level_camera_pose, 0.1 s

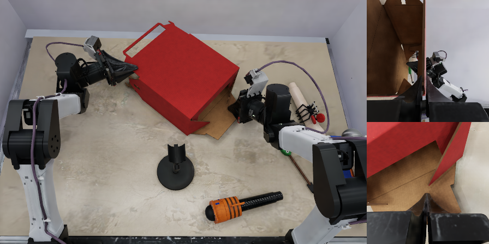R 182 818 427, -53 50 69, 85 28 45, 0. L -135 735 518, 87 1 49, 0 -100 2, 2. Camera 862, 3 91 41, 100 -3 0
R546705357447550569585528545000 L466684380587501549500400502002

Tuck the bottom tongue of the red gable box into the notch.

R550701352446536576584527547000 L466684380587501549500400502000
